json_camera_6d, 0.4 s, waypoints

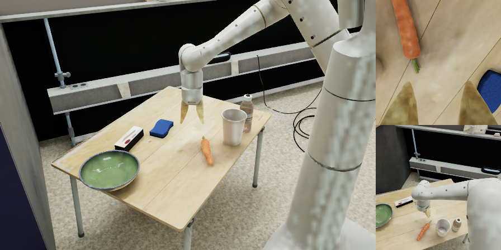R 17 -13 1274, -1 84 54, -100 -2 3, 77. Camera 775, 0 -84 -54
{"arm": {"position": [0.017, -0.013, 1.274], "rotation": [-0.035, 0.540, -0.841, -0.999, -0.025, 0.026], "gripper": 0.077}}

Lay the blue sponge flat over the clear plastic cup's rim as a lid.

{"arm": {"position": [-0.046, -0.015, 1.323], "rotation": [-0.177, 0.528, -0.831, -0.984, -0.098, 0.148], "gripper": 0.091}}
